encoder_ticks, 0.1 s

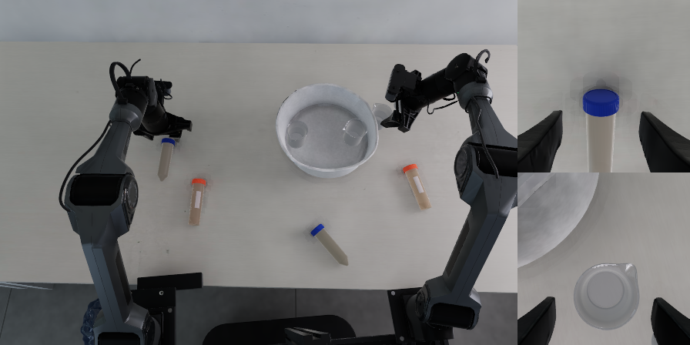R joints -13 131 -103 30 67 -92, 477 -313 80, 15 41 -90, 92 -38 -2, 73. L joints -5 130 -104 0 66 5, 462 259 66, 4 -1 -100, -17 -99 0, 61. Camera 4 37 959, 35 -1 -94, -7 -100 -2
1896,3541,874,2387,2809,996,73,1987,3524,870,2047,2795,2102,61

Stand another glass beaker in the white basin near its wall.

1910,3550,884,2394,2777,989,74,1987,3524,870,2047,2795,2102,61
